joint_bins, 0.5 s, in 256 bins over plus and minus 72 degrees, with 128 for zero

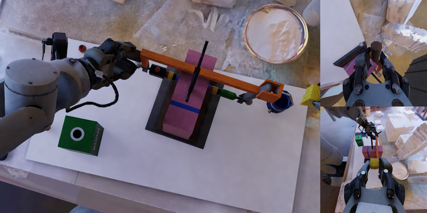R joints 48 -44 -68 -87 -31 -56 -45, 431 -159 308, -3 93 -36, 100 3 0, 26. L joints 80 -46 -68 -124 -79 40 37, 436 177 140, 68 -32 -66, 71 3 71, 23. Camera 222 25 864, 18 7 -98, 36 -93 0

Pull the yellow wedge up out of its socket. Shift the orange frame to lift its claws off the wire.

131 122 120 128 127 131 120 0 121 134 128 122 113 128 138 0
